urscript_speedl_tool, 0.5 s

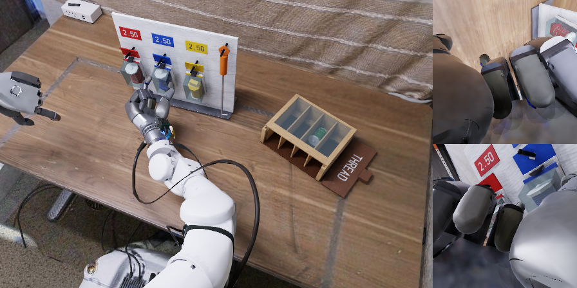R -169 742 707, 35 -30 89, 92 -5 -38, 59, tips -19 -131 239, -18 -198 239, 4 -138 136, 28 -137 128, 37 -151 114. L -463 716 548, -9 94 33, 96 0 27, 42, tips -58 142 222, -55 192 223, -24 140 125, -1 144 121, 16 150 113. Camera 901, 0 84 55, 100 0 0

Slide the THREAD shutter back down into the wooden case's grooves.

speedl(in_tool([0.024, 0.006, -0.051, -0.01, 0.00, 0.00]), a=5) # right
rq_move(85) # right
set_thumb([0.000, 0.000, 0.000]) # right
set_index([0.000, 0.000, 0.000]) # right
set_middle([0.000, 0.000, 0.000]) # right
set_ring([0.000, 0.000, 0.000]) # right
set_little([0.000, 0.000, 0.000]) # right
speedl(in_tool([0.000, 0.000, 0.000, 0.00, 0.00, 0.00]), a=5) # left
rq_move(136) # left
set_thumb([0.000, 0.000, 0.000]) # left
set_index([0.000, 0.000, 0.000]) # left
set_middle([0.000, 0.000, 0.000]) # left
set_ring([0.000, 0.000, 0.000]) # left
set_little([0.000, 0.000, 0.000]) # left
